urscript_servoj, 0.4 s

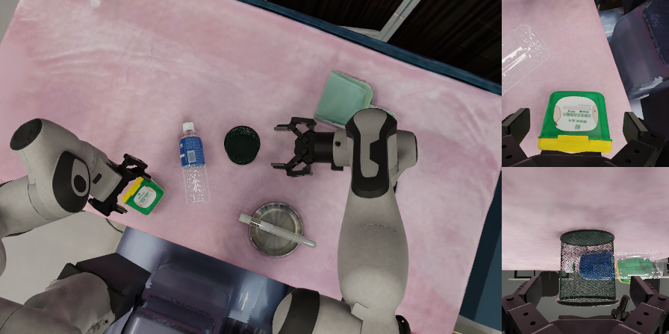R joints 3 52 3 -87 58 99 -5, 578 15 73, -37 83 -42, -91 -41 1, 85. L joints 12 -12 1 -164 -37 136 96, 306 250 114, -6 -45 -89, -99 13 0, 85. Camera 391 -17 1154, 10 6 -99, 49 -87 0
servoj([0.0546, 0.9062, 0.0568, -1.5207, 1.0110, 1.7197, -0.0912]) # right
rq_move(1) # right
servoj([0.2096, -0.2038, 0.0162, -2.8709, -0.6484, 2.3795, 1.6750]) # left
rq_move(1) # left

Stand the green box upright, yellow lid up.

rq_move(0) # right
servoj([0.1224, -0.0193, -0.0308, -2.8620, -0.8933, 2.5488, 1.8179]) # left
